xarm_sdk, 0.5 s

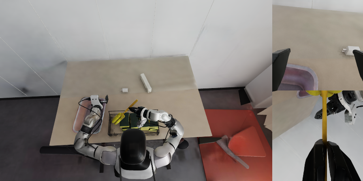R 278 42 267, 42 83 -36, -46 53 71, 5. L 399 261 192, 95 0 -33, 3 -100 9, 79. Camera -82 -21 1110, 50 3 -86, 3 -100 -2
right.set_servo_cartesian([278.4, 41.6, 267.1, 116.5, 37.2, 170.0])
right.set_gripper_position(55)
left.set_servo_cartesian([399.5, 260.9, 192.1, 164.1, -70.2, 16.7])
left.set_gripper_position(838)

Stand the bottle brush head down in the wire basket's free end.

right.set_servo_cartesian([249.4, 104.2, 267.1, 137.3, 53.9, 193.6])
right.set_gripper_position(0)
left.set_servo_cartesian([399.2, 259.5, 191.1, 163.9, -70.1, 16.5])
